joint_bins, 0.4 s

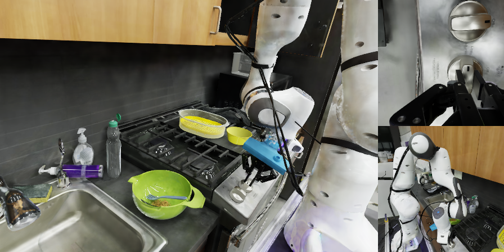R joints 14 14 -37 -164 122 164 -54, 233 -150 64, 24 2 -97, 97 2 24, 18. Camera 17 528 522, 55 -74 -38, -77 -63 11

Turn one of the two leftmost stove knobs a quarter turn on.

128 128 128 128 128 128 126 0
